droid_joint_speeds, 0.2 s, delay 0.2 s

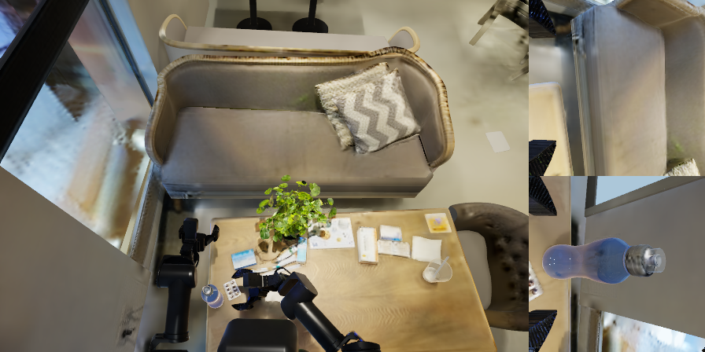R joints -4 -13 38 -96 19 19 56, 301 116 149, 0 80 -60, 100 0 0, 100. L joints -9 11 -3 -103 6 54 -5, 573 234 207, 78 -10 -62, -15 -99 -2, 105. Camera 53 -20 1504, 50 -1 -87, -5 -100 -2

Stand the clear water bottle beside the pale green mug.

[-0.03, -0.01, 0.03, 0.02, -0.04, 0.01, -0.03, 0.00, 0.00, 0.00, 0.00, 0.00, 0.00, 0.00, 0.00, 0.00]
